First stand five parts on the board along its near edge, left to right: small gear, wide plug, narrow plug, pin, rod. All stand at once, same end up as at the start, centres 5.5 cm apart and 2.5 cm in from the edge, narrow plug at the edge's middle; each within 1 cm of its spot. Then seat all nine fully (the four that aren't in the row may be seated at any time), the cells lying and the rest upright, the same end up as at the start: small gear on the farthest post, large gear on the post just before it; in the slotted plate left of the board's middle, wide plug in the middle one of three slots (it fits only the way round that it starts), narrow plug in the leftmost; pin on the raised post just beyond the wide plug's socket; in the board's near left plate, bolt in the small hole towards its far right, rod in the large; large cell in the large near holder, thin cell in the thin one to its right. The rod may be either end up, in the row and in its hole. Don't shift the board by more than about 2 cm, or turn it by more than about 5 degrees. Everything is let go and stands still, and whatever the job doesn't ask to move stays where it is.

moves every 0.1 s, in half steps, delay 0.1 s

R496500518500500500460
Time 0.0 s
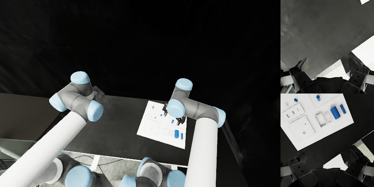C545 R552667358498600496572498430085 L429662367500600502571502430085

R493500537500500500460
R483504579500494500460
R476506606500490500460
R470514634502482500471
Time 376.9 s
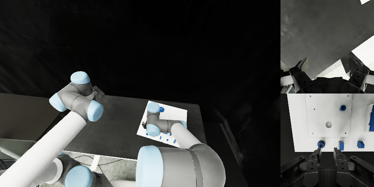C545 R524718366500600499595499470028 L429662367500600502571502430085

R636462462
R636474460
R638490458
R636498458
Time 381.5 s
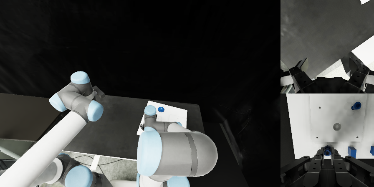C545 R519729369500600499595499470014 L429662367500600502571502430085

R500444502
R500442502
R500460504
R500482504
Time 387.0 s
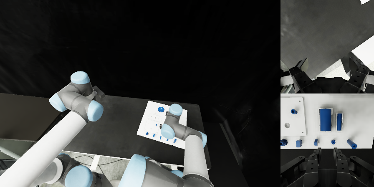C545 R550712359500600499595499470028 L429662367500600502571502430085

R351518551
R370542543
R390558536
R438560521
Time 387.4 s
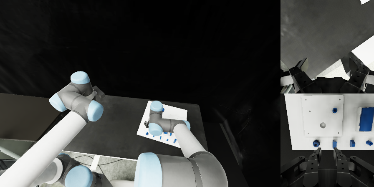C545 R525717367501600499595499470028 L429662367500600502571502430085

R469550513
R495526506
R496512504
hold
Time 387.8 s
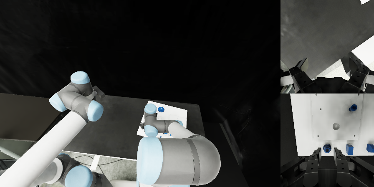C545 R519725369501600499595499470028 L429662367500600502571502430085

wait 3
R500510500
R500522500
R500526498
R500524500
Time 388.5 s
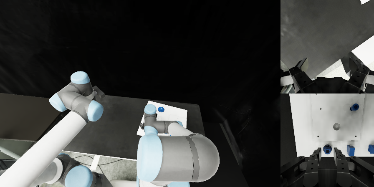C545 R519727369500600499595499470028 L429662367500600502571502430085

R500512498
R500508498
hold
hold
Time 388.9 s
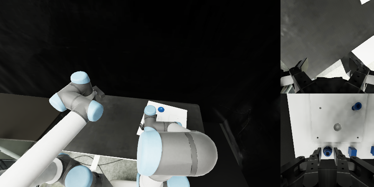C545 R519729369500600499595499470028 L429662367500600502571502430085

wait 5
R500498500500500500473
R500496500500500500473
R500496500500500500475
R500498502500500500487
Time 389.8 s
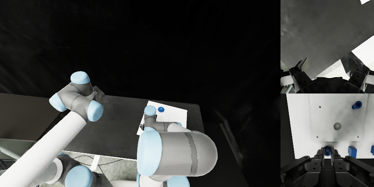C545 R519729369500600499595499470014 L429662367500600502571502430085

R500478502500500500487
R500460502502500500487
R500444504
R500442504
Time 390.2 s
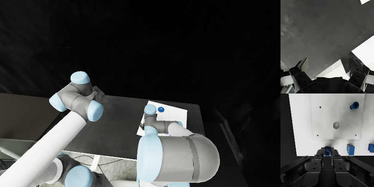C545 R518727368500600499595499470014 L429662367500600502571502430085

R502460504
R502480504
R500496504
R500496504
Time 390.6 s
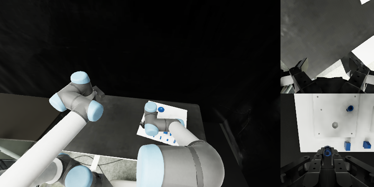C545 R519720368500600499595499470014 L429662367500600502571502430085

R500496504
R500496504
R500496504
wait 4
R500516500
R502532500
R502548498
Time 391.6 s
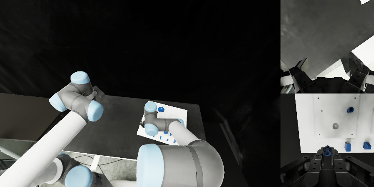C545 R518721369500600500595500470014 L429662367500600502571502430085

R500550498
R500540496
R500528496
R500514496
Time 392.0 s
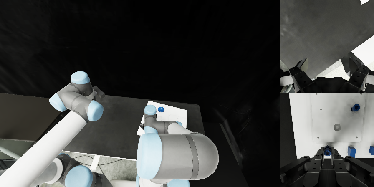C545 R519728369500600500595500470014 L429662367500600502571502430085

R500510496
R500504496
R500504496
R500504496
R500504498
R500504498
R500504498
R500504498
R500504498
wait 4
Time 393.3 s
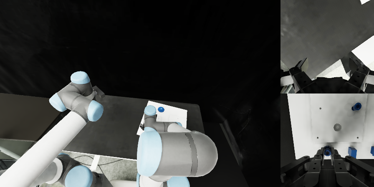C545 R519729369500600500595500470014 L429662367500600502571502430085

hold
R500500498498500500514
R500500498498500500514
R502482498500500500514
R502464500500500500505
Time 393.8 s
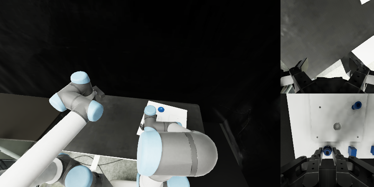C545 R519729369500600499595499470025 L429662367500600502571502430085

R527430494
R551412489
R594418476
R615438468
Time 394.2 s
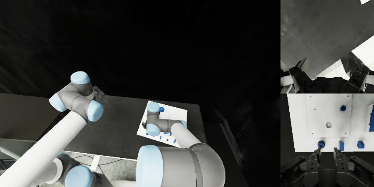C545 R524718367500600498595499470028 L429662367500600502571502430085

R634464462
R636474460
R638492458
R638498456
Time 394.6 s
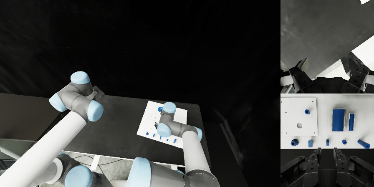C545 R548711360500600499595500470028 L429662367500600502571502430085

R620514461
R603524467
R562534479
R533536489
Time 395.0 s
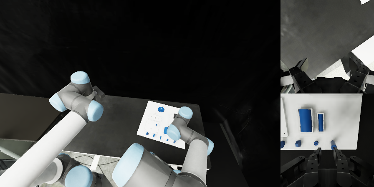C545 R569714354500600499595500470028 L429662367500600502571502430085

R506524497
R502510498
hold
hold
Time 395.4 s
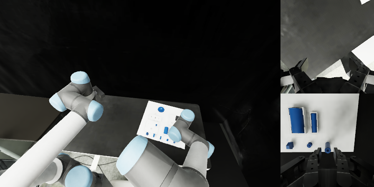C545 R571718353500600499595500470028 L429662367500600502571502430085

R488482503
R475466508
R430462524
R392468535
R357484545
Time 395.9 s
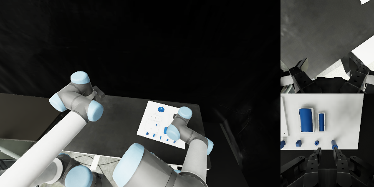C545 R566714354500600499595500470028 L429662367500600502571502430085

R351492547
R347510549
R349516549
R370540543
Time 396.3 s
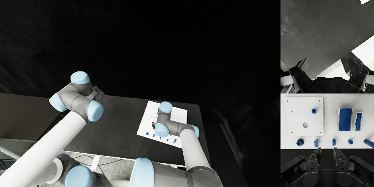C545 R536713363500600499595499470028 L429662367500600502571502430085

R390556536
R438562523
R469552513
R496528504
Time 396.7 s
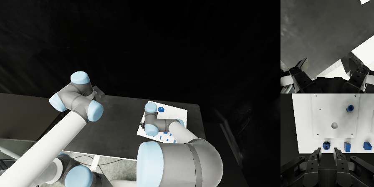C545 R519723369500600499595499470028 L429662367500600502571502430085

R496510502
hold
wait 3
R500510500
R500522500
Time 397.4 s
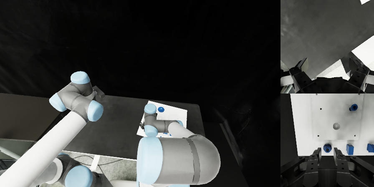C545 R519725369500600499595499470028 L429662367500600502571502430085

R500526500
R500522500
R500512498
R500508498
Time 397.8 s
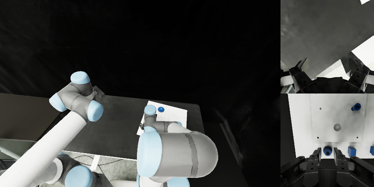C545 R519729369500600499595499470028 L429662367500600502571502430085

R500504498
hold
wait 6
R500498500500500500473
R500498500500500500473
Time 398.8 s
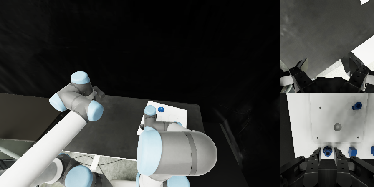C545 R518729369500600499595499470027 L429662367500600502571502430085

R500498500500500500474
R502498500500500500487
R502478500500500500487
R500460500500500500487
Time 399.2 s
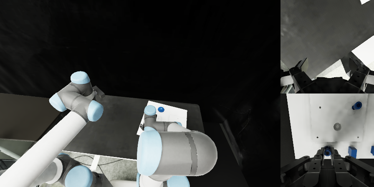C545 R519729369500600499595499470014 L429662367500600502571502430085

R500444502
R500442504
R502460504
R502480504
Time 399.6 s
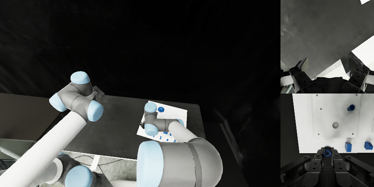C545 R519721369500600498595499470014 L429662367500600502571502430085

R500496504
R500496502
R500496502
R502496502
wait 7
R500516500
R498532500
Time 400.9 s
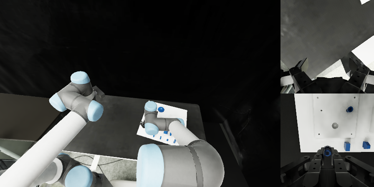C545 R519720369500600499595499470014 L429662367500600502571502430085

R498548498
R500552498
R500542496
R500528496
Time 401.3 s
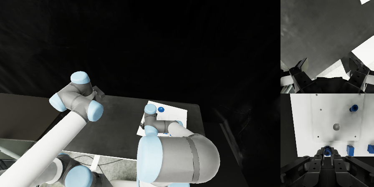C545 R519727369500600500595500470014 L429662367500600502571502430085

R498512496
R498508496
R498506496
R498506496
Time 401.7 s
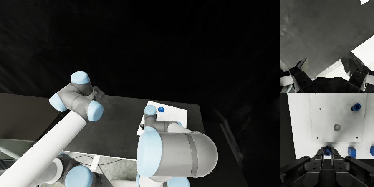C545 R519729369500600500595500470014 L429662367500600502571502430085

R498506496
R498504496
R498504496
R500504496
R500504498
R500504498
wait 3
R500500498500500500514
R500500498500500500514
R500482498500500500514
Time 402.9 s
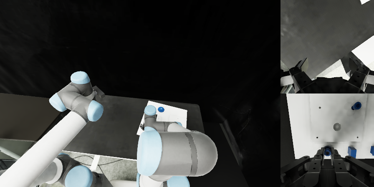C545 R519729369500600499595499470018 L429662367500600502571502430085

R500464500500500500505
R527432492
R551414487
R593418474
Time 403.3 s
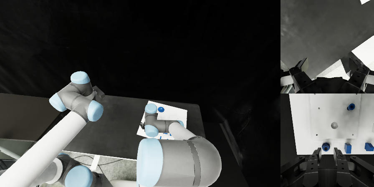C545 R521722368500600498595499470028 L429662367500600502571502430085

R615438468
R636464462
R636476460
R636492458
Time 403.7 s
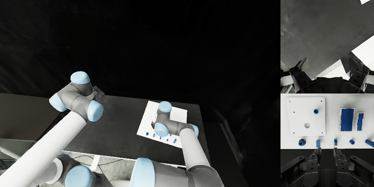C545 R542712362500600499595499470028 L429662367500600502571502430085

R636498456
R620516461
R603526467
R560536479
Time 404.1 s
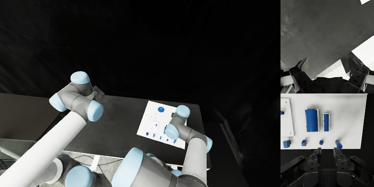C545 R565713355500600499595500470028 L429662367500600502571502430085

R531536489
R506524497
R504510498
hold
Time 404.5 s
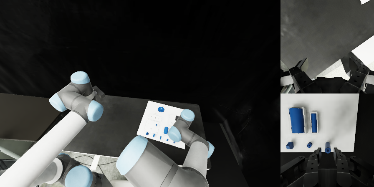C545 R571718353500600499595499470028 L429662367500600502571502430085

hold
R488484503
R475466506
R428462522
R390468536
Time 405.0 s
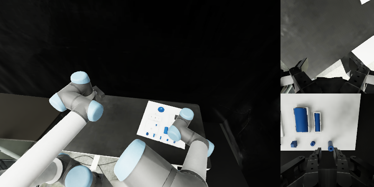C545 R568715354500600499595500470028 L429662367500600502571502430085

R355484547
R351492549
R349510547
R349518549
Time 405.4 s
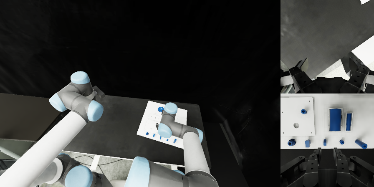C545 R543712361500600499595499470028 L429662367500600502571502430085

R370542541
R390556536
R438560521
R469552511
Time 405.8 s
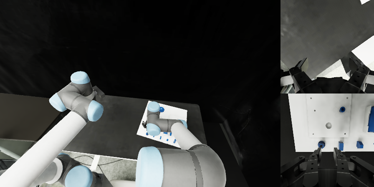C545 R521720368500600499595499470028 L429662367500600502571502430085

R494528503
R496512502
hold
hold
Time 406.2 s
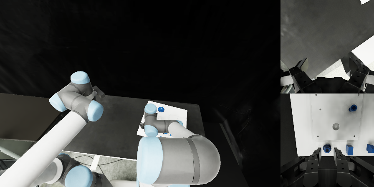C545 R519725369500600499595499470028 L429662367500600502571502430085

hold
R498510500
R500522500
R500526500
R500522498
R500512498
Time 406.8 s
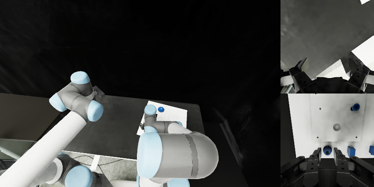C545 R519728369500600499595499470028 L429662367500600502571502430085

R500508498
hold
hold
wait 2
R500500498500500500473
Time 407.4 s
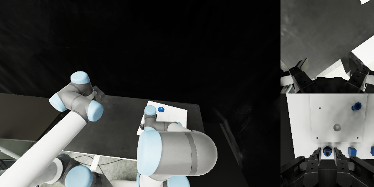C545 R519729369500600499595499470028 L429662367500600502571502430085

R500498498500500500473
R500498500500500500475
R500498500500500500487
R500478500500500500487
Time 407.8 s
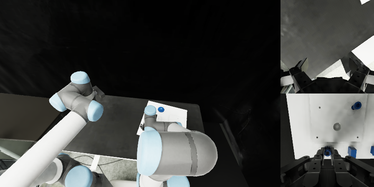C545 R519729369500600499595499470014 L429662367500600502571502430085

R500460500500500500487
R500444502
R500442504
R500460504
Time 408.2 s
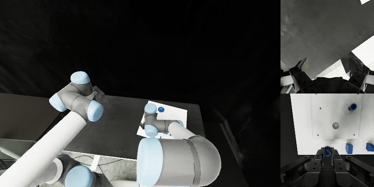C545 R519723369500600498595499470014 L429662367500600502571502430085

R500480504
R500496502
R500496502
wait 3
R500514500
R500532500
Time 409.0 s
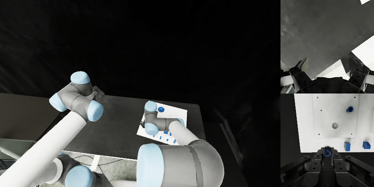C545 R519720369500600499595499470014 L429662367500600502571502430085

R500546498
R498550498
R498540498
R498528498
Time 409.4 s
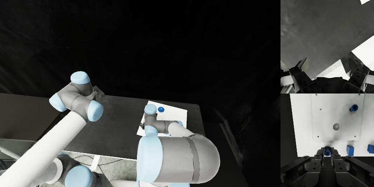C545 R519727369500600499595500470014 L429662367500600502571502430085

R500512496
R500508496
R500504496
R500504496
